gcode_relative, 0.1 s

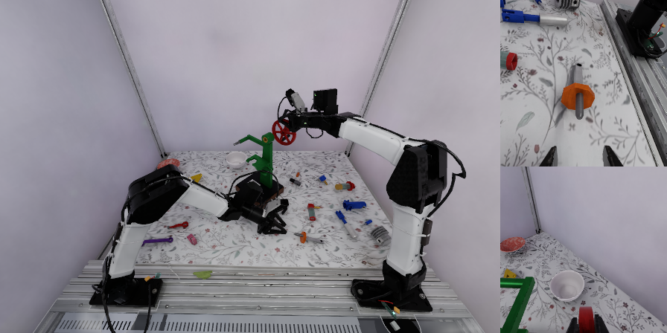R 516 -108 347, 66 71 -27, 73 -68 1, 12. L 197 -102 62, -21 -87 -44, -96 10 25, 33. Camera -176 4 666, 77 2 -64, 1 -100 -2

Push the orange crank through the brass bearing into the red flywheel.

T1 G91 G1 X0.1 Y1.6 Z-0.6 A-0.1 B0.0 C-0.5 S0.0
T2 G91 G1 X0.0 Y0.0 Z0.0 A0.0 B0.0 C0.0 S32.7
